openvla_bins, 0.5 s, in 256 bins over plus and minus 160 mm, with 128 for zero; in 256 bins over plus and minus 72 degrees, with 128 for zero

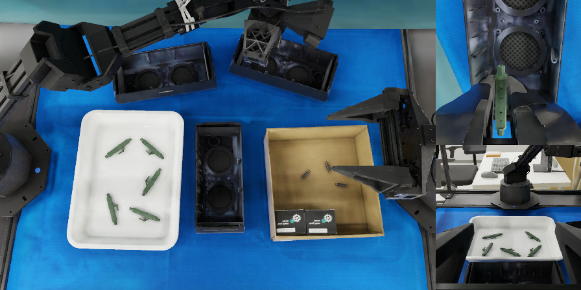R 173 -4 540, -100 -1 2, 2 -96 29, 69. L 113 -216 801, 26 18 95, -34 94 -8, 9. Camera 823, -2 -29 -96

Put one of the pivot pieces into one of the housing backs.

128 128 128 128 128 128 252 129 136 171 128 128 128 7
